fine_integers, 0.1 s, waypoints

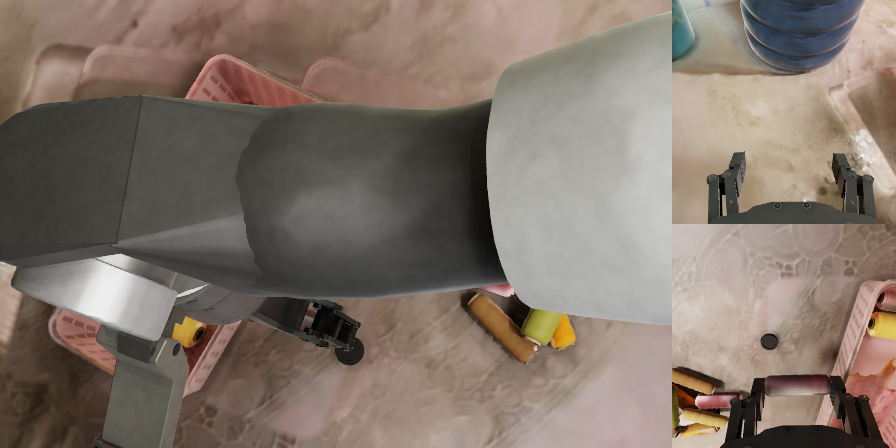R 240 -9 80, 0 -1 -100, 14 99 -1, 55. L 257 438 240, 74 -30 -60, -36 -93 1, 72. Camera 187 -178 692, 18 24 -95, 20 -96 -20
24018,-893,8009,-2161,-31303,134,5461,25741,43790,23965,26164,-4796,13066,7240

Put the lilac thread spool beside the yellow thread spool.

24448,2693,9281,-3119,-31247,32,4830,25741,43790,23966,26164,-4796,13066,7240
